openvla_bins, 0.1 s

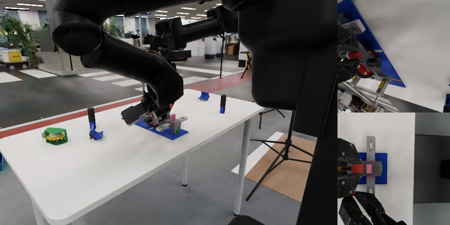R 3 -33 923, 13 97 21, -67 24 -70, 17. L -53 20 906, -11 30 95, -52 -83 21, 15. Camera 403, 0 -94 -34

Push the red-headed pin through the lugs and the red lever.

128 128 128 128 128 128 0 128 128 128 128 128 128 0
